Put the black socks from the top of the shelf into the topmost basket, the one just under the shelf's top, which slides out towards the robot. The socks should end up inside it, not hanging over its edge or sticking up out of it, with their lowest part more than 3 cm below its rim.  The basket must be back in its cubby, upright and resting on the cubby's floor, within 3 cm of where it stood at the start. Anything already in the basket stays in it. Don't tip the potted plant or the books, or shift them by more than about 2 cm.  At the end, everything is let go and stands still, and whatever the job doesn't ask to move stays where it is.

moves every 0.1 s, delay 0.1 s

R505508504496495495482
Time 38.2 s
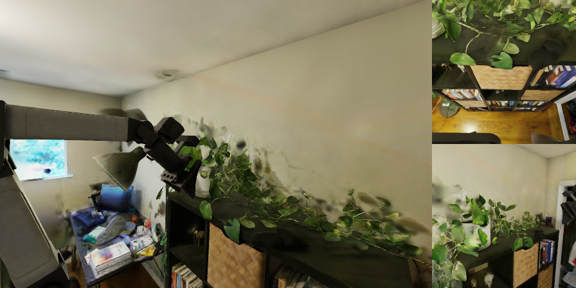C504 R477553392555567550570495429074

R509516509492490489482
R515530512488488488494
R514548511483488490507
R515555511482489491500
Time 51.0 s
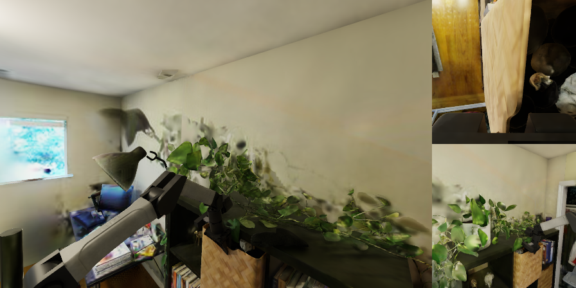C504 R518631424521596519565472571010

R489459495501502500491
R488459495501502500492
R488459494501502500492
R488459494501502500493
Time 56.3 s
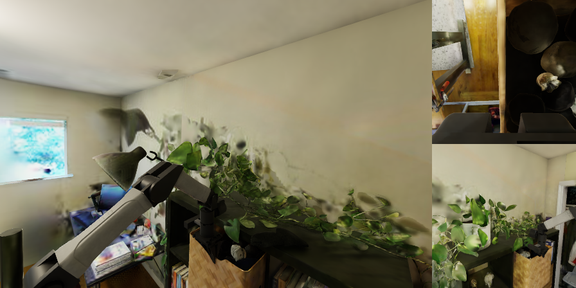C504 R503630409508600504570491571004

R501494503
R502494502
R503495501
R503495501
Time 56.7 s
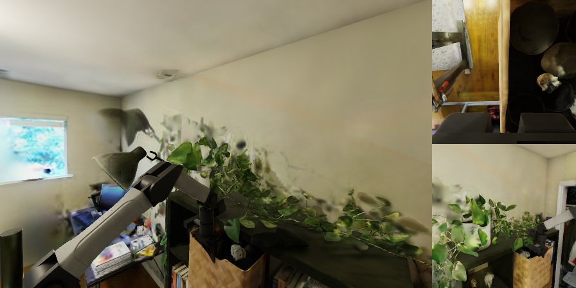C504 R503630410508600505569491571004

R503495500
R503495500
R503495500
R503495500
R503495500
R503495500
R501498498502500499540
R500502496502501498540
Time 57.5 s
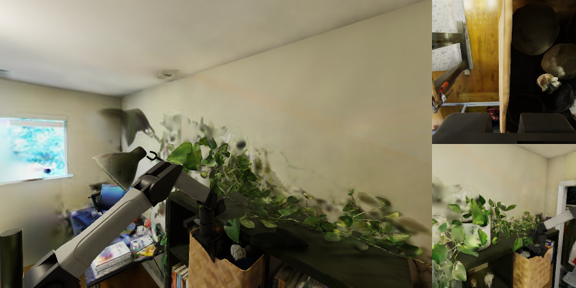C504 R503629410508599506569490572008

R497503493502501497540
R491523484499500500540
R478534469494500503522
R473539464492501504511
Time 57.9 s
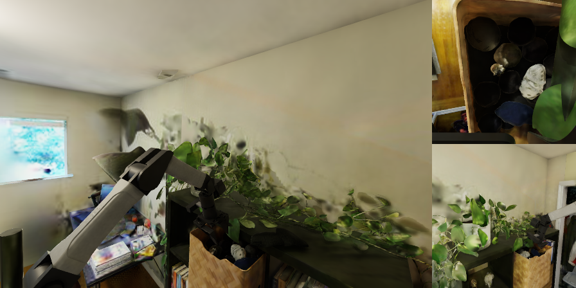C504 R510611419525593527565463567069

R485525460494499503500
R501507460497496501500
R521505457500494500500
R537515451500494501500
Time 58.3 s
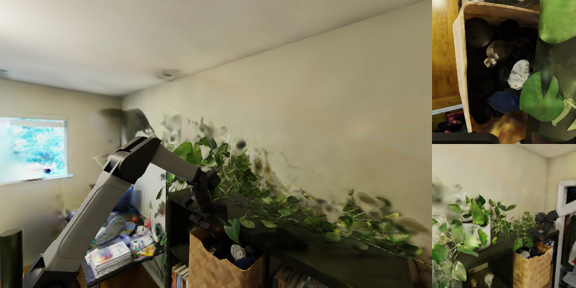C504 R511597416535586537557449564074

R537538451497494505500
R514563462491494511500
R493577478489494515500
R484579486489496516500
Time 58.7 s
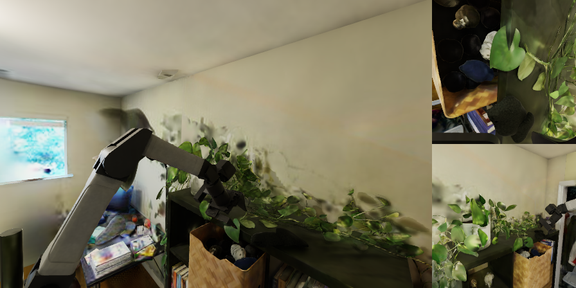C504 R527584406544577545549437560074

R482579487489497517500
R483579485488499517500
R483579485488500517500
R486574486489500515500
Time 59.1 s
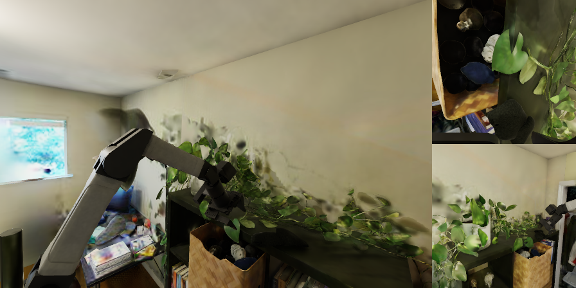C504 R526586406541578547547438562074

R503561484493499511500
R518544482498497506500
R523527483500497503500
R532517483503497500500
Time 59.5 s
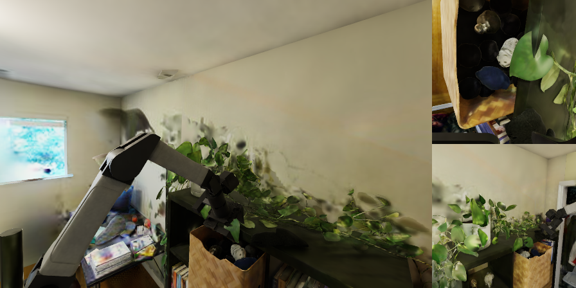C504 R527595403535582545550443565074

R535514487505496498500
R542512490507495497500
R536512492505495498500
R538512493505495498500
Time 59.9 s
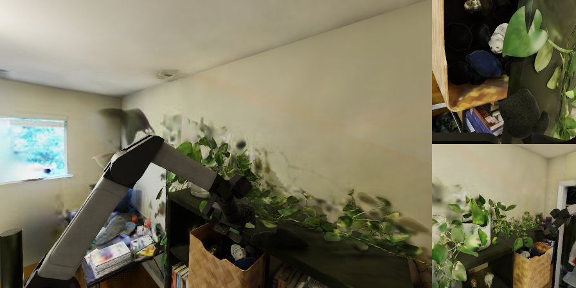C504 R537593397538577552545436562074

R539513496506494497500
R541514495507494497500
R538516493506495498500
R532518498505496498500
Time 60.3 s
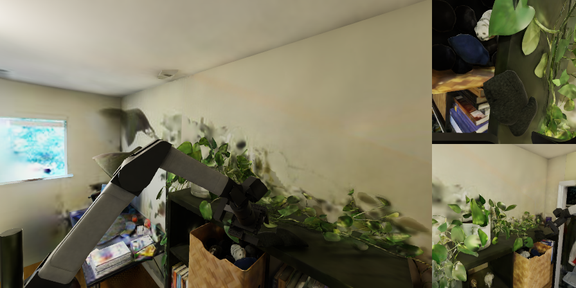C504 R549591395539570559539429559074

R527519504505496498500
R522521506504496499500
R519523504503497500500
R518524501
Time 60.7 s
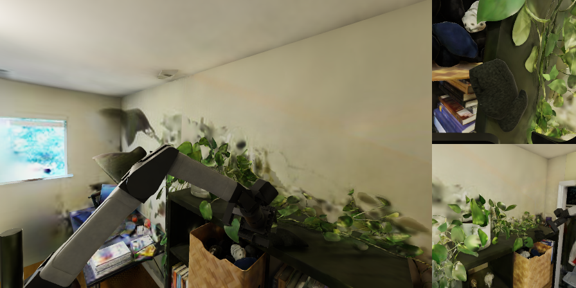C504 R556590396540564565532424556074

R518523500502499501500
R517523500
R517524499502500501500
R517524498502500501500
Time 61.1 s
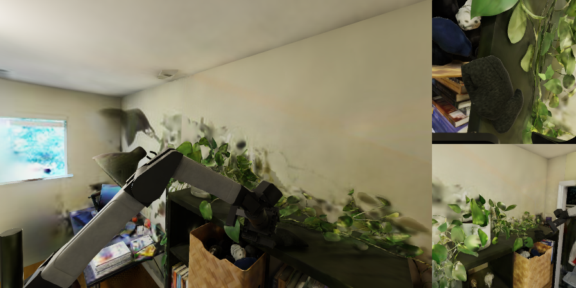C504 R559590398540562568530421554074

R514525498
R511525496
R509525497
R509524497
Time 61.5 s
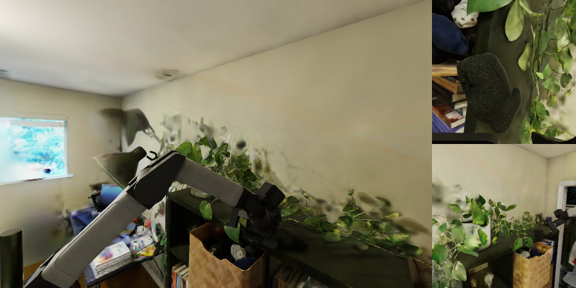C504 R561590398539560570528420553074

R509524496
R509524496
R507524496498501503500
R504518497
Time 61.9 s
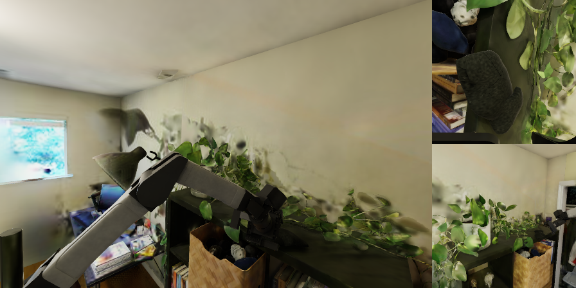C504 R562593398539560570529420552074

R502509499
hold
R501498500
hold
